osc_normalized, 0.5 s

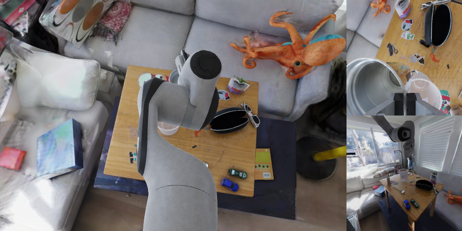R 666 0 280, 19 10 -98, -91 -36 -21, 3. Camera 341 21 1028, 30 2 -95, 8 -100 0

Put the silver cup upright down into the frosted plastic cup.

[-0.193, 0.152, -0.009, -0.001, 0.004, 0.000, 0.97]
